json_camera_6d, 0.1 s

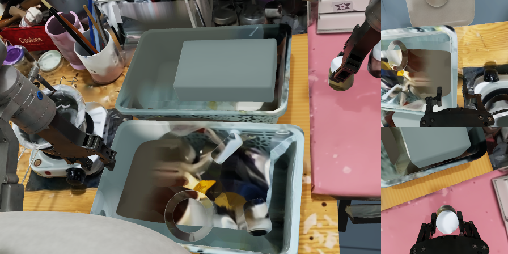R 262 -108 768, -14 38 92, 39 -83 40, 38. L -154 57 720, 42 52 74, -89 7 45, 40. Camera 688, -23 -52 -82
{"right": {"position": [0.262, -0.108, 0.768], "rotation": [-0.910, -0.414, 0.032, 0.391, -0.828, 0.402], "gripper": 0.038}, "left": {"position": [-0.154, 0.057, 0.720], "rotation": [-0.185, 0.853, -0.489, -0.888, 0.068, 0.455], "gripper": 0.040}}

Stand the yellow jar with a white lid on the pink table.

{"right": {"position": [0.262, -0.108, 0.769], "rotation": [-0.910, -0.414, 0.032, 0.391, -0.828, 0.402], "gripper": 0.028}, "left": {"position": [-0.154, 0.057, 0.720], "rotation": [-0.185, 0.853, -0.489, -0.888, 0.068, 0.454], "gripper": 0.040}}
